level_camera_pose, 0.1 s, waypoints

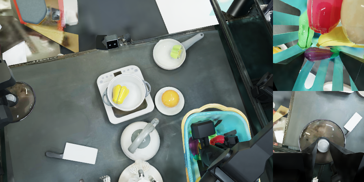R -330 593 175, 20 98 9, 48 -1 -88, 23. L 195 744 58, -17 94 29, 21 32 -93, 75. Camera 781, 1 95 31, 100 -1 0
R418648294520598509548499412023 L549686265483594529521532407075

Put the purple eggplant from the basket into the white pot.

R418648294520598509548499412016 L549686264483594529520532407071
